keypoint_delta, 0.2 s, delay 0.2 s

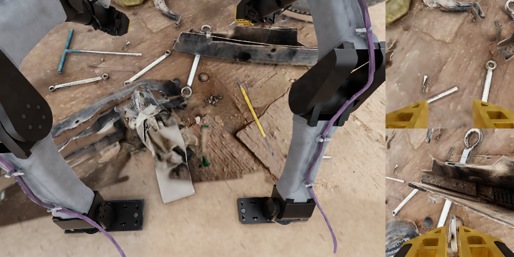R 147 389 491, -54 76 36, 84 52 16, 6. L -219 407 491, 27 72 64, 90 5 -44, 36. Camera 584, 2 94 33, 100 -2 0

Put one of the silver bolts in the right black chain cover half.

R517519519526515510518503511 L460595538487530466470543448
